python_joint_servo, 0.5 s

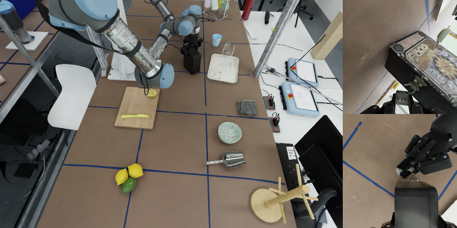R joints 33 -32 81 -97 111 -58, 489 29 153, 4 3 -100, 83 56 5, 70. L joints -38 -123 -80 -17 134 -328, 427 93 87, -24 -93 -28, 56 -37 74, 26. Camera 423 -1113 1013, -4 57 -82, 100 7 0
right.servo_j([0.575, -0.566, 1.406, -1.693, 1.935, -1.014])
right.gripper.move(0.070)
left.servo_j([-0.657, -2.140, -1.405, -0.300, 2.346, -5.730])
left.gripper.move(0.026)

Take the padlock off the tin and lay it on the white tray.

right.servo_j([0.574, -0.572, 1.408, -1.692, 1.935, -1.013])
right.gripper.move(0.088)
left.servo_j([-0.641, -2.118, -1.371, -0.422, 2.289, -5.465])
left.gripper.move(0.013)
